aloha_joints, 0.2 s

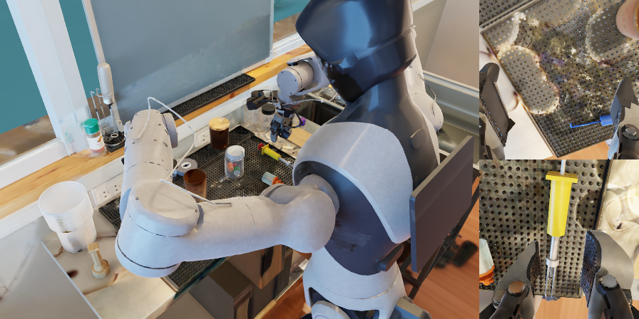R joints 39 -41 -28 -119 35 57 54, 378 -172 101, 20 4 -98, 10 -100 -2, 34. L joints 105 25 -117 -117 -24 10 -54, 421 280 179, 39 -18 -90, -42 -91 0, 84. Camera -282 681 903, 54 -55 -64, -71 -70 0
[1.828, 0.439, -2.042, -2.044, -0.424, 0.175, -0.936, 0.70, 0.682, -0.722, -0.492, -2.075, 0.617, 0.995, 0.948, 0.28]

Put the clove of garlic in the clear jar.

[1.828, 0.439, -2.042, -2.044, -0.424, 0.175, -0.936, 0.70, 1.028, -0.745, -0.920, -2.150, 1.149, 0.997, 0.493, 0.27]
